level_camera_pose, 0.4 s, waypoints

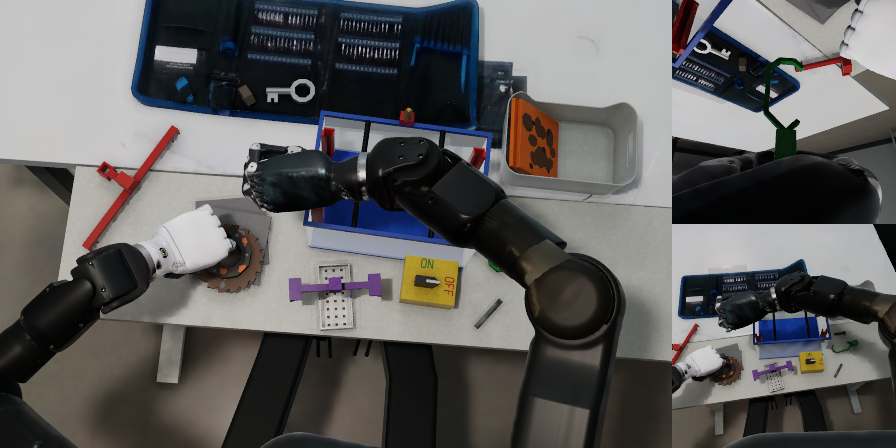R -100 1001 345, -46 70 55, -78 -2 -63, 15, tips -33 91 166, -36 132 177, -33 94 115, -52 95 112, -70 99 108. L -190 1224 265, 2 100 2, 87 -3 50, 23, tips 4 92 163, 5 139 176, 14 99 111, 32 102 111, 50 107 111. Camera 1279, 0 97 25, 100 0 0
R475750336454570555422498437015t500500500i500500500m500500500r500500500l500500500 L452806316502600502587497550023t500500500i500500500m500500500r500500500l500500500

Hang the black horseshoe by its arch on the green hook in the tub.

R471753335449569551429500430000t500499500 L451807315500600500589500546030i500499500
